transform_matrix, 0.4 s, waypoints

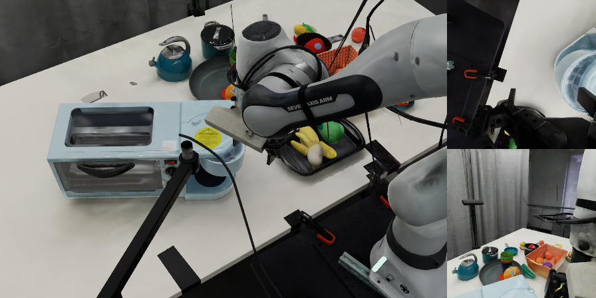R 324 217 232, -1 0 -100, 91 41 -1, 88. Camera -257 637 1125, 54 -32 -78, -50 -86 0
matrix: -0.409 0.913 -0.009 0.324 0.913 0.409 0.000 0.217 0.003 -0.008 -1.000 0.232; gripper: 0.088

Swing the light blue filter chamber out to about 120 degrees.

matrix: -0.401 0.916 -0.004 0.325 0.916 0.401 0.004 0.217 0.005 -0.002 -1.000 0.194
